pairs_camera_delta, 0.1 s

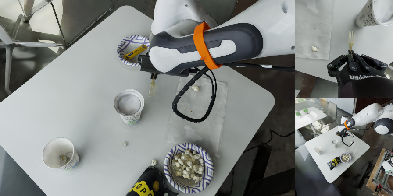R 23 -79 818, -14 49 86, -99 -14 -9, 9. Camera 765, 1 -45 -89

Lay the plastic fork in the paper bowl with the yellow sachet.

position x=-26 y=-77 z=+17 rotation rx=-0.1 ry=+1.1 rz=+13.1 grip=-9
